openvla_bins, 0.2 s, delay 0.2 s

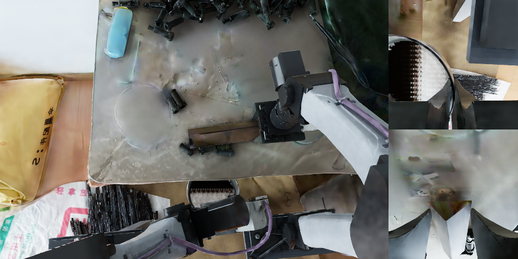R 164 -2 701, 2 24 97, 10 96 -24, 51. L 71 224 711, 54 16 83, 18 94 -30, 5. Camera 704, 0 -24 -97

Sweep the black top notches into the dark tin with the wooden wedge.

127 132 127 129 129 129 28 128 128 128 128 128 128 0
